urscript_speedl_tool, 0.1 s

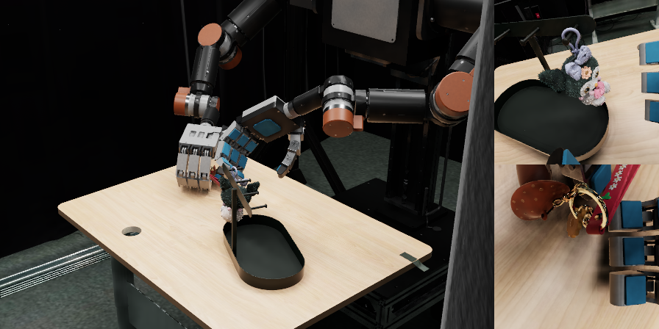R -99 912 1820, 1 100 0, 66 0 75, 10, tips -100 -72 131, -86 -90 120, -61 -106 117, -34 -120 111. L 42 777 1635, -15 59 -80, -96 9 25, 86, tips -102 52 142, -126 157 144, -95 169 143, -64 180 139. Camera 917, 0 42 91, 100 0 0

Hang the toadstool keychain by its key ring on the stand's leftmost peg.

speedl(in_tool([0.000, 0.000, 0.000, 0.00, 0.00, 0.00]), a=5) # right
rq_move(234) # right
set_thumb([0.000, 0.000, 0.000]) # right
set_index([0.000, 0.000, 0.000]) # right
set_middle([0.000, 0.000, 0.000]) # right
set_ring([0.000, 0.000, 0.000]) # right
speedl(in_tool([-0.002, -0.003, -0.011, 0.00, 0.00, 0.00]), a=5) # left
rq_move(98) # left
set_thumb([0.000, 0.000, 0.000]) # left
set_index([0.000, 0.000, 0.000]) # left
set_middle([0.000, 0.000, 0.000]) # left
set_ring([0.000, 0.000, 0.000]) # left
